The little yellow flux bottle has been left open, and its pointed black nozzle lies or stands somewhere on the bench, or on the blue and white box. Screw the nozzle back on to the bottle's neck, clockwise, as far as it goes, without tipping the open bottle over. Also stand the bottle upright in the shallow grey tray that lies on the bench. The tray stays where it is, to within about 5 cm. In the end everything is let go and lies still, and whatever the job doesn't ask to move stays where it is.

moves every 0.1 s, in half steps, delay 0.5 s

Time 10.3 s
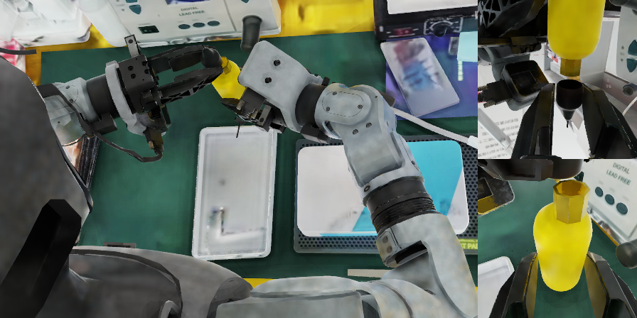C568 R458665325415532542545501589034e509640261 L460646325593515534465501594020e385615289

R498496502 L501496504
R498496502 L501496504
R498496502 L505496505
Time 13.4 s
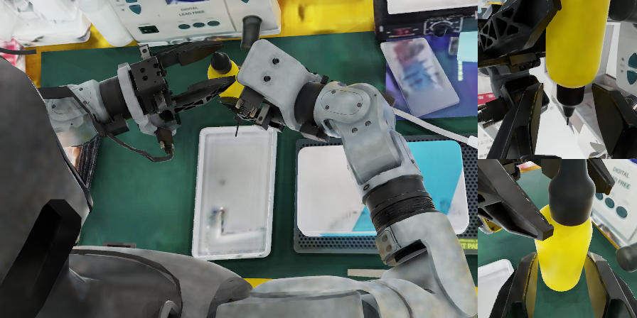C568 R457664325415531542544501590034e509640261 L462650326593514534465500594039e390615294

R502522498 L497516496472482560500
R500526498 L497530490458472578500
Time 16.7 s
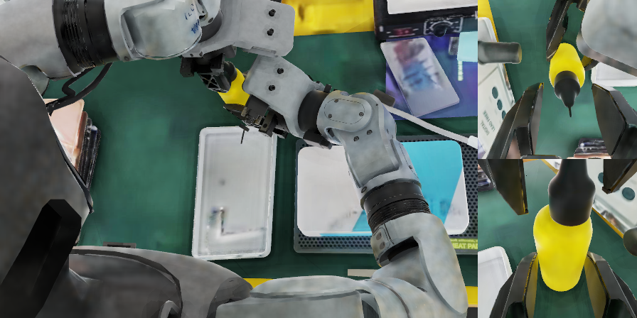C568 R458670325415531542545501589034e507641262 L459655324499600499491499400039e426601305

L500500502502500500481
L500500502502500500481
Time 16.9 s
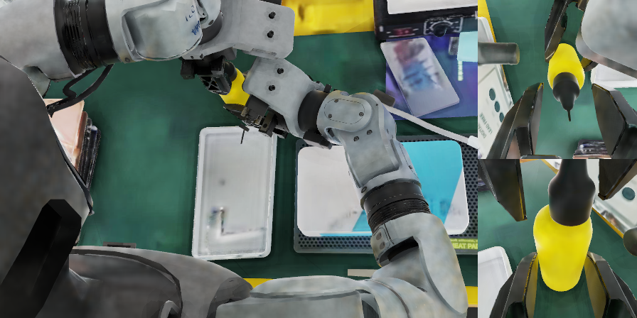C568 R458670325415531542545501589034e507641262 L459656324499600499491499400039e426601305

L500500502502500500481
L500502502500518500490
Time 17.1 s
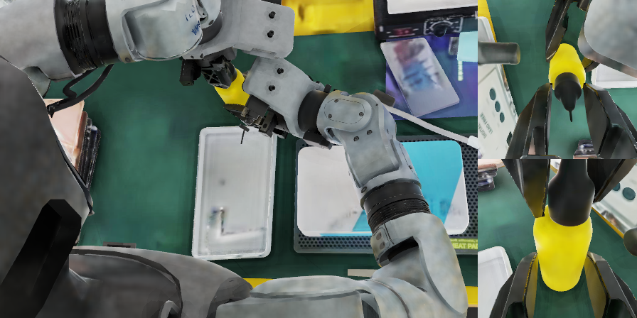C568 R458670325415531542545501589034e507641262 L459656324499600499491499400022e426601305

L500506502500538500490
L500506502502566500490
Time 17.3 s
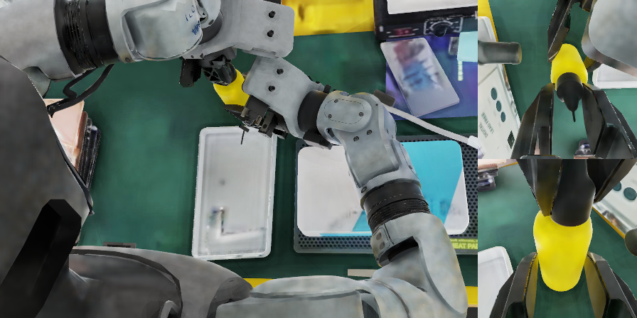C568 R458670325415531542544501590034e507641262 L459656324499600499491499400020e426601305

L500506500502584500490
L500506500502598502490
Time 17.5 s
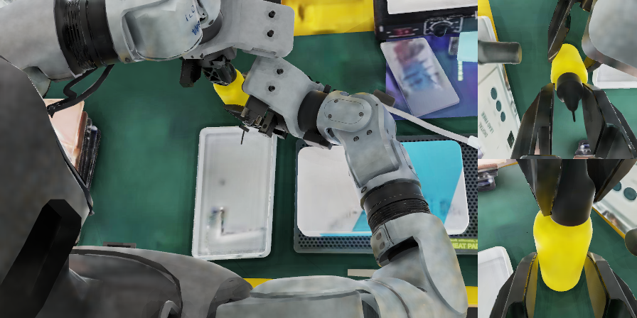C568 R458670325415531542544501590034e507641262 L459656324499600500492500400020e426601305

L500504500502604502490
L500504498500608502490
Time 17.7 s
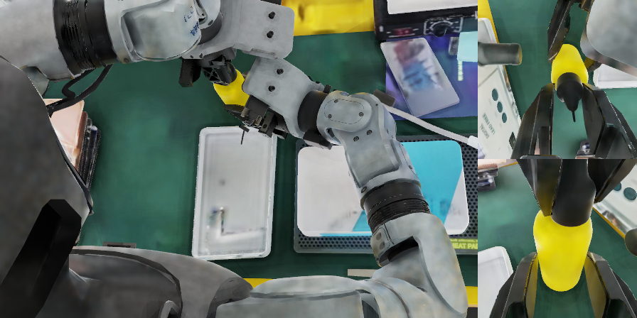C568 R458670325415531542544501590034e507641262 L459656324500600499487499401020e425601305

L499504496500608502490
L501504496500610502490
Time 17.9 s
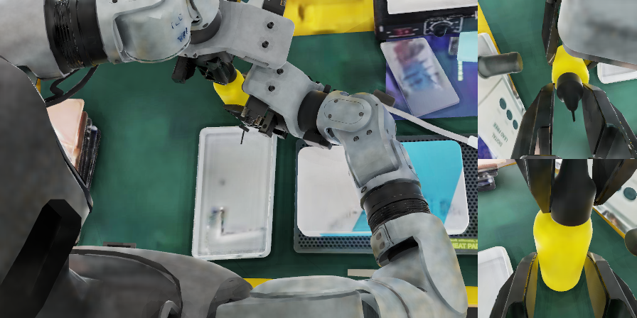C568 R458670325415531542545501590034e507641262 L459656325500600499468499405020e423600305

L501504494500610500490
L499504494498610500490
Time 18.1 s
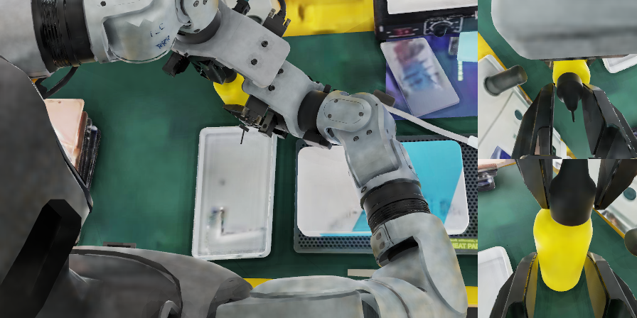C568 R458670325415531542545501589034e507641262 L459656325500600500442500419020e420599305

L499504494498610502490
L497504496498608502490
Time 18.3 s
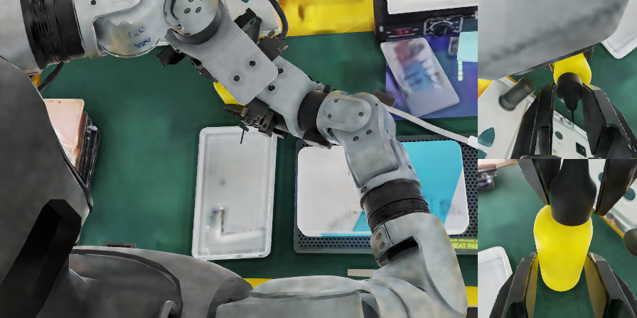C568 R458670325415531542545501589034e507641262 L459656325500600500419500441020e419598305

L497504496498606500490
L495504495498596500490
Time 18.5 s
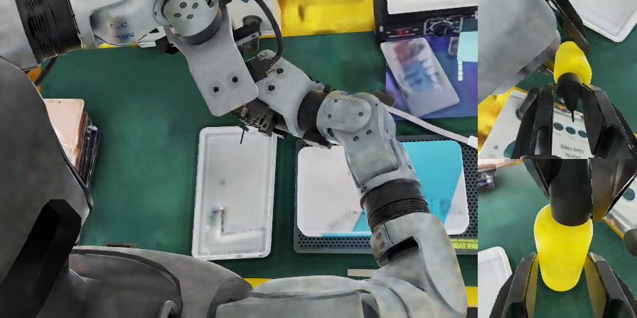C568 R458670325415531543545501589034e507641262 L459656325500600501405500469020e418598305

R497500496 L493502493496584503490
R497500496 L491502495496548503490
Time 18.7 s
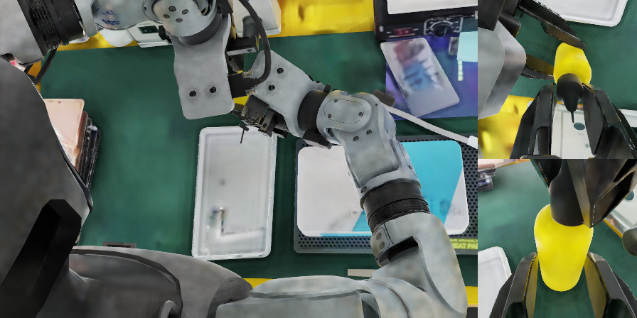C568 R458670325415531543545501589034e507641262 L460656325500600501400500501021e420599305

R497500496 L491502495497520505490
L493502495496506503490
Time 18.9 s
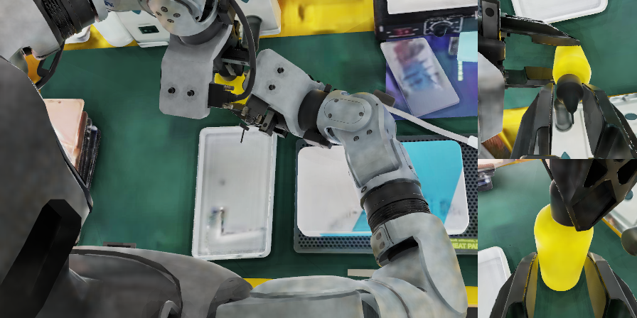C568 R458670325415531543546501589034e507641262 L460657326500600501406500533021e424600305

L495502495
L497502494
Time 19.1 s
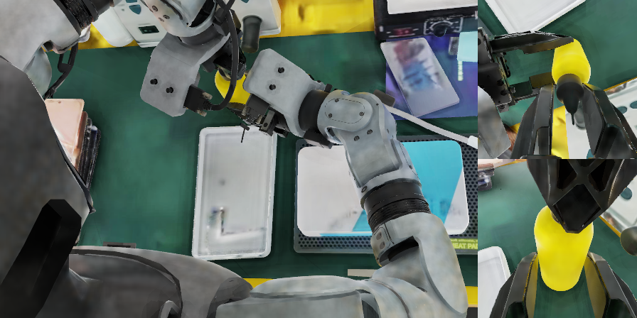C568 R458670325415531543546501589034e507641262 L460657326501600502419500559020e428600304

L497502496
L495502497
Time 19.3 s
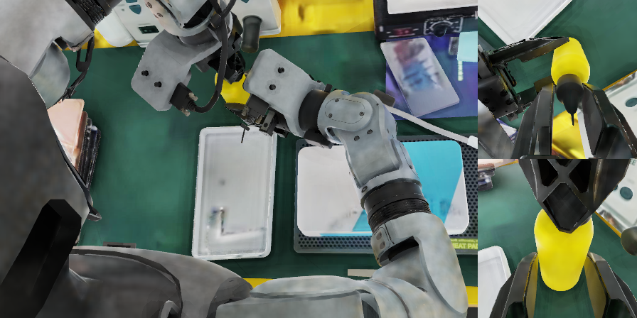C568 R458670325415531543545501589034e507641262 L460657326501600501428500570020e431600304

L497502496
L497502496
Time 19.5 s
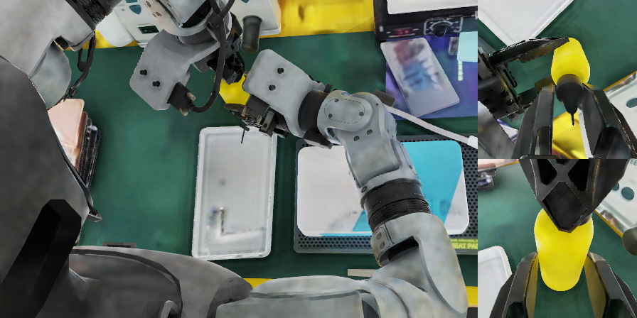C568 R458670325415531542545501589034e507641262 L460657326501600501429500570020e431600303

L495502497
L497502496
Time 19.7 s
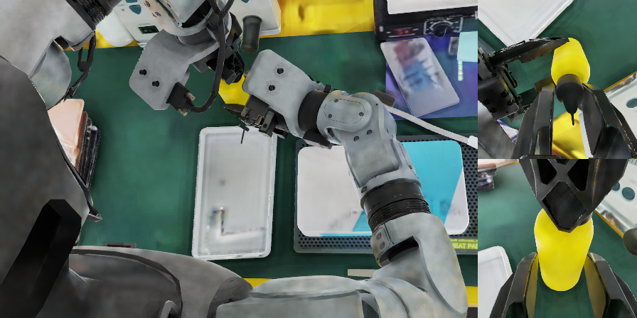C568 R458670325415531542545501589034e507641262 L460657326501600501429501570020e431600303

L497502496
L496502499
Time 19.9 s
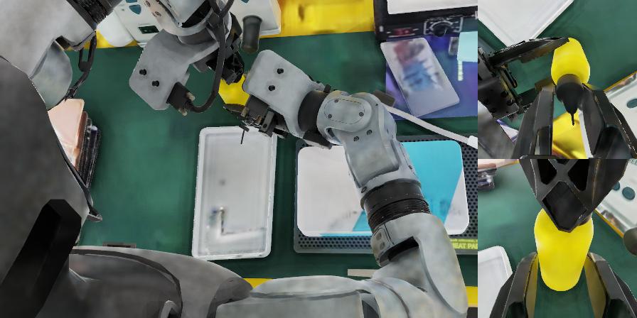C568 R458670325415531542545501589034e507641262 L460657326501600500429501571020e432600303

L497502496
L497502496
R500500500500500500523 L497502496
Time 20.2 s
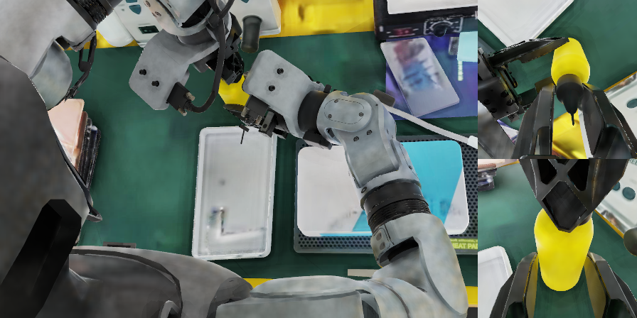C568 R458670325415531542545501589034e507641262 L460657326501600500429501571020e432600303

R500500502500500500523 L497502496
R500500502500502500519
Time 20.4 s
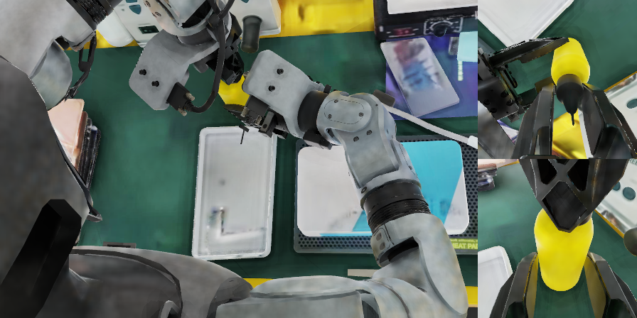C568 R458670325415531542545501589034e507641262 L460657326501600500429501571020e432600303

R503498506
R503498506
R503498506
R503498506
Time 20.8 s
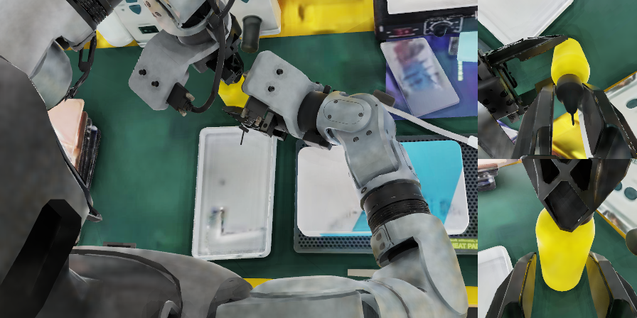C568 R457670325415531542544501590045e507641261 L460657325501600501429500571020e432600303

R525484494
R548468483
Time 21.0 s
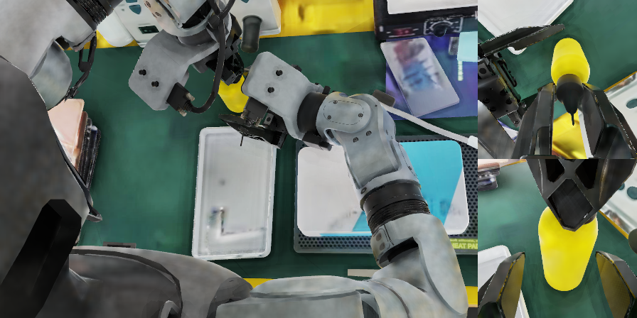C568 R457670324414531541544501590056e507641261 L460657325501600501429500571020e432600303

R567446477
R571434474
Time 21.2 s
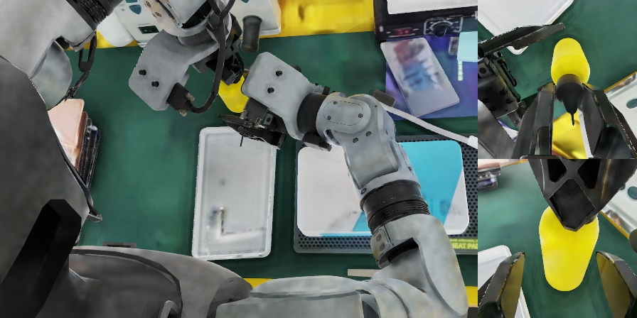C568 R457670324414531541544501590056e507641261 L460657325501600501429500571020e432600303

R562436479 L500486500
R549442487505502503500 L500470502
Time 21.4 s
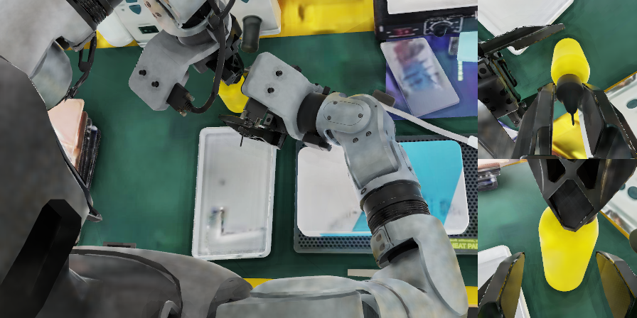C568 R458670324415532541544501590056e508641261 L460657325501600500429500571020e432600303

R528462500 L502446484
R517478506 L504432467e460432502
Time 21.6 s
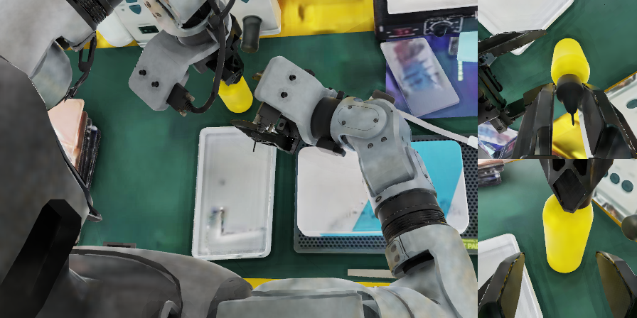C568 R463668321415533541544502590056e512639258 L460657325501600500429500571020e432600303

R509490509 L508450424
R509494509 L510478398
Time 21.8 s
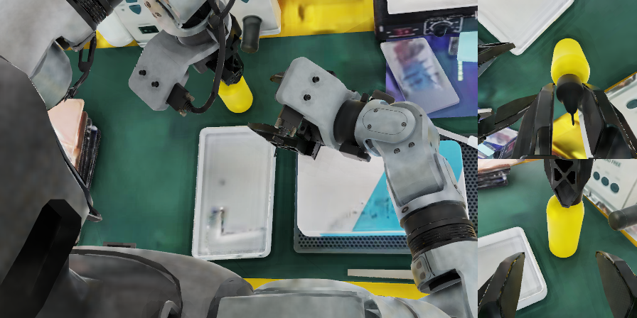C568 R469663318415533541544502590056e516637254 L460657325500600500430500571020e432600303

R509496507 L506508394
R509496509 L507524406
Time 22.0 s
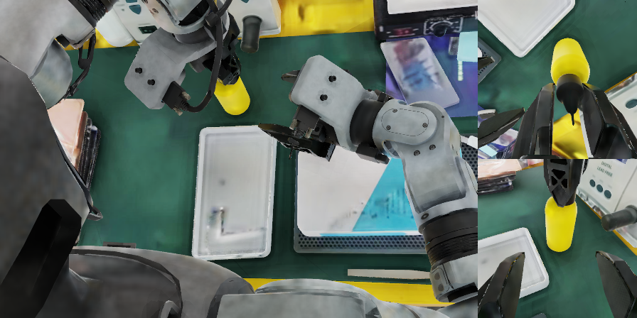C568 R472659316414532541543501590056e519635252 L459654325499600500430500572020e431598303

R509496509 L508536440
R511496509 L508540469
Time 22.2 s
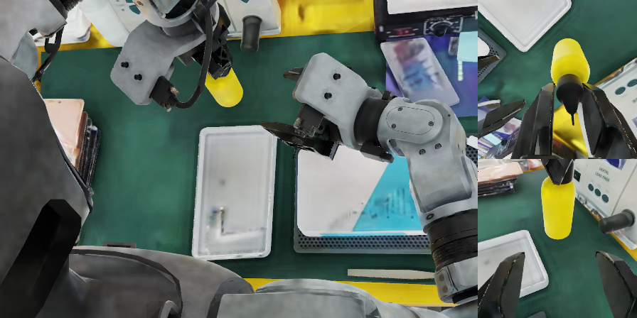C568 R473658316414531541543501590056e519635251 L459647322500600502430499572020e427592303

R511496509 L507536493506498497490e497532510
R509496509 L508528501506498497490e499530508
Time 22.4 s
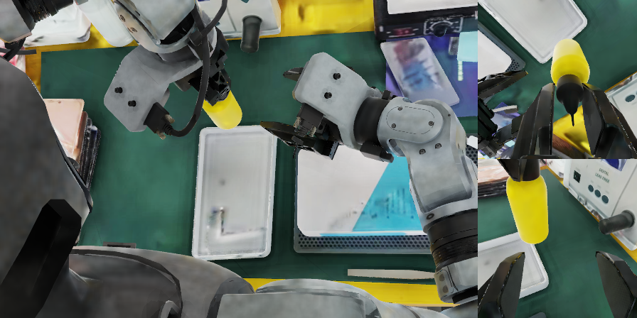C568 R473658316414531541543501590056e519635251 L459646313500600500431500572020e423586303

R509496509 L511514507505500495490
R509496509 L511504509505500495490
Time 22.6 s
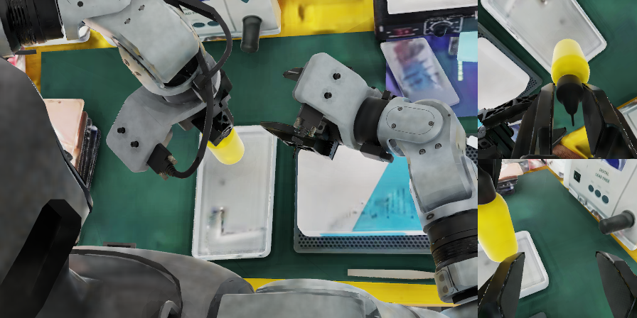C568 R473658316414531541543501590056e519635251 L459649305499600498431501572020e421585303

R511496509 L511500507
R509496509 L509500507
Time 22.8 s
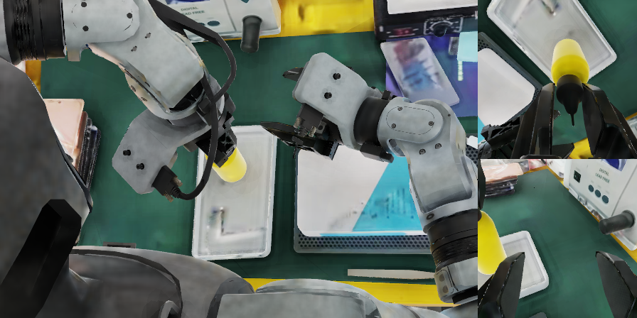C568 R473658316414531541543501590056e519635251 L459653302499600498430501571020e421587303

R507498507 L509500507
R507498505 L509500507
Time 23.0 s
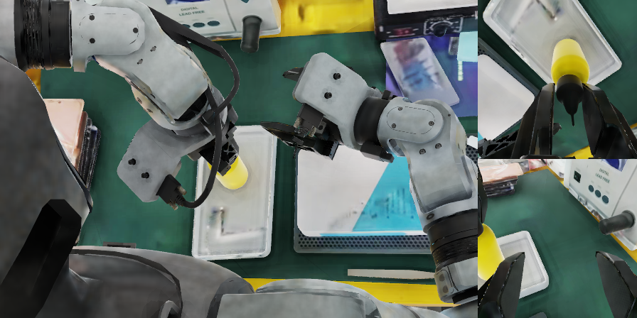C568 R473658316414531541543501590056e519635251 L459656301499600498430501571020e420590304

R507498505 L509500507
R507498505 L509500507
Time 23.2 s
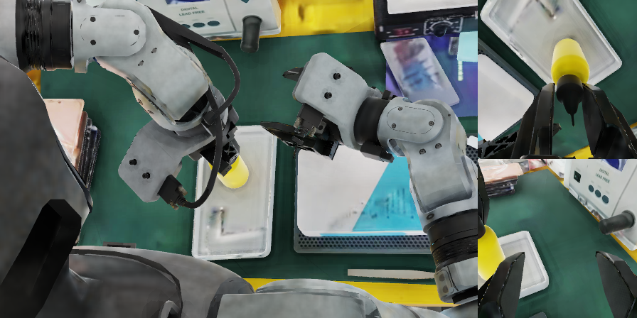C568 R473658316414531541543501590056e519635251 L459656301499600498430501571020e420590304

R507498505 L509500507
R507498505 L509500505
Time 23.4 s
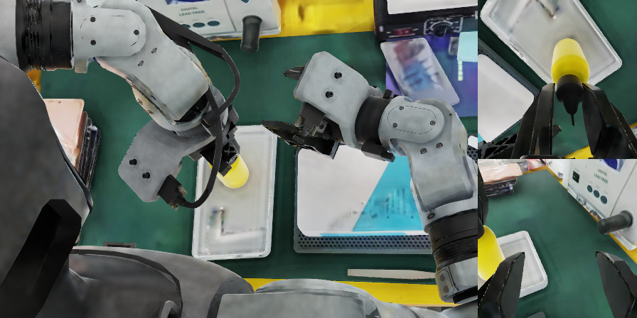C568 R473657316414531541543501590056e519635251 L459656301499600498430501572020e420590304

R507498505 L509500505
R505498503 L509500505
R505500503 L509500507
L509500507
L509500505
L509498507
L509500505504498497523
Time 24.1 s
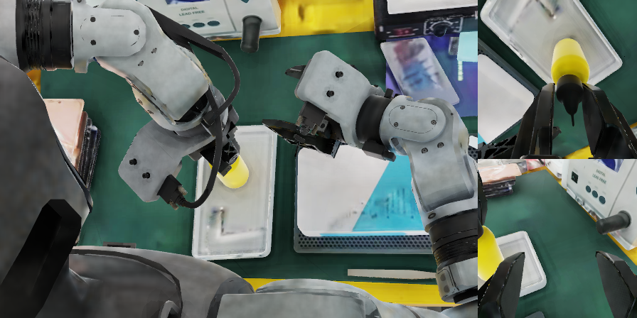C568 R473657317414531542544501590056e519635251 L459656301499600498430501572020e420590304

L509500505504498497523
L509498505504500497517
L509496505
L509496505
L509496505
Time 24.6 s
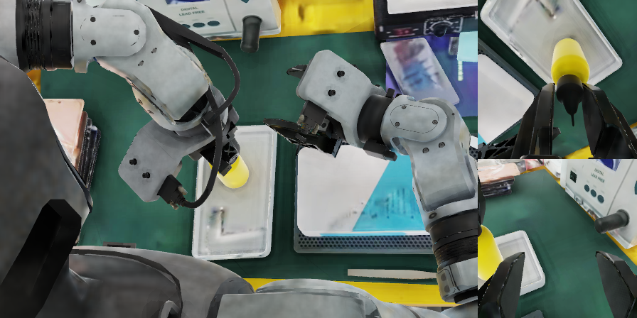C568 R474657317415531542544501590056e519634251 L459656302499600498430501571022e420591304

L507496505
L503468504
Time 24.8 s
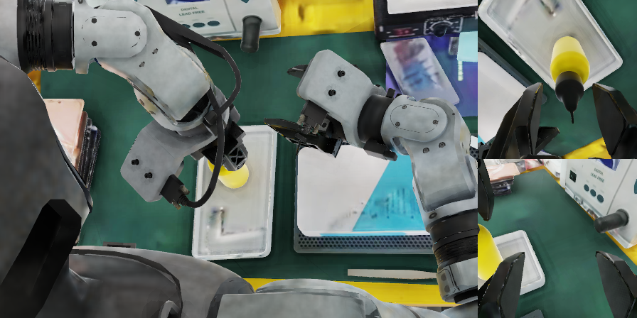C568 R474657317415531542544501590056e519634251 L459657302499600499429500571040e420591304

L498440502
L484418504
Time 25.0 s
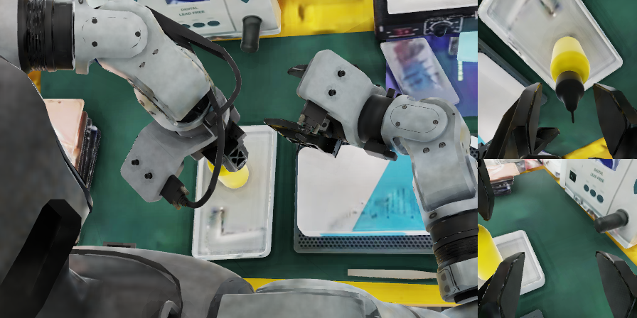C568 R474657317415531542544501590056e519634251 L459657302499600499430500571041e420591304

L471414506
L459440510
L457466510
L473486506
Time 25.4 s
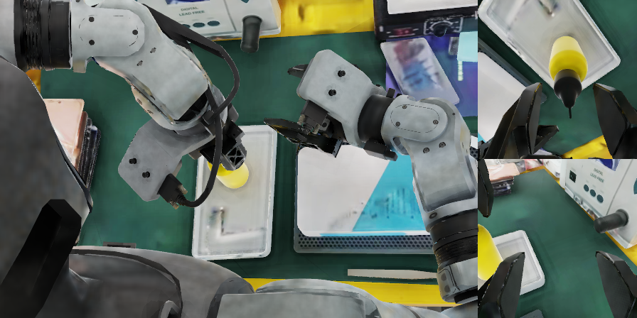C568 R474657317415531542544501590056e519634251 L459654302499600500430500571041e419589304

L491492505e486506500
L503494506e496508503
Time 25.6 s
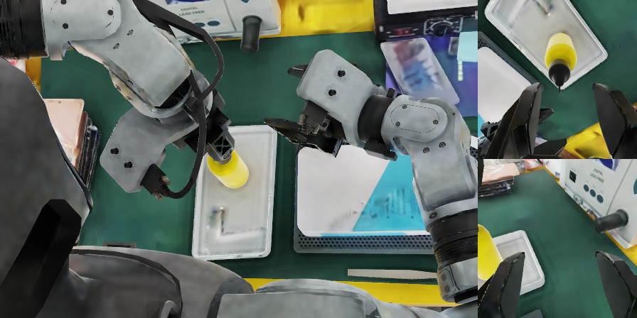C568 R474657317415531542544501590056e519634251 L456647303499600500429499571041e417584302

L507494505
L509492505
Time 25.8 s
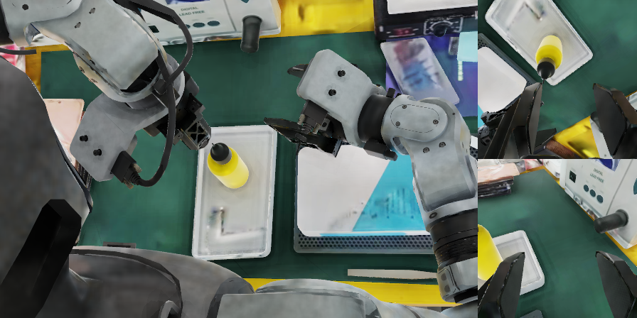C568 R474657317415531542544501590056e519634251 L452642304500600499429500570041e412582301

L507494505
L507494505
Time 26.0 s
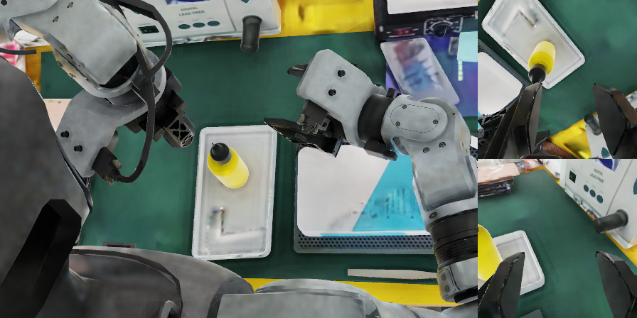C568 R474657317415531542544501590056e519634251 L449642304500600499430501571041e410582300

L509494505
L509494505
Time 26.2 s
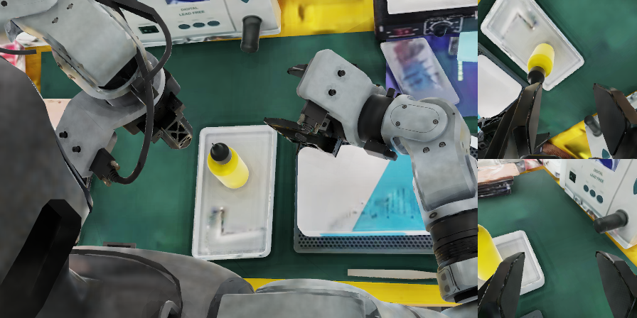C568 R474657317415531542544501590056e519634251 L449642304499600499430500572041e409582301

L509494505
L509494505
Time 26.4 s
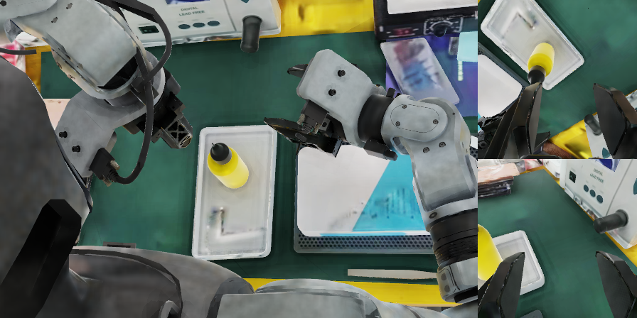C568 R474657317415531542544501590056e519634251 L449642304499600499430500572041e409582301

L506494503
L506494503
L506494503
L509494505
L509494505
L507496505
L506496503
L505496503
L505496503
L505498503
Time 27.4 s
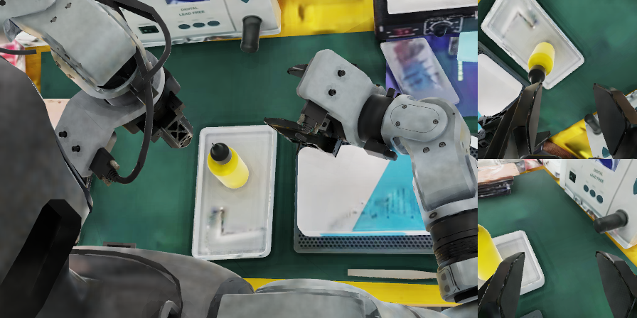C568 R474657317415531542544501590056e519634251 L449641304499600499430500572041e409582301

L505496503
L505496503
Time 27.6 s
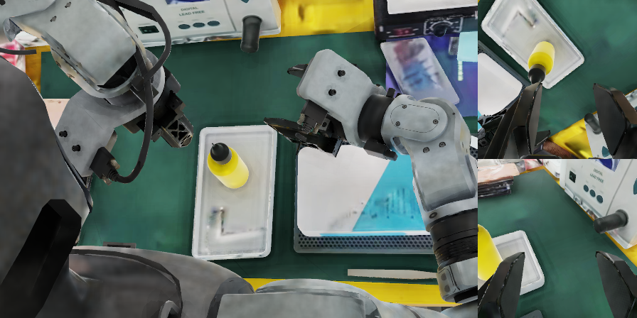C568 R474657317415531542544501590056e519634251 L449641304500600499430500572041e409582301

done
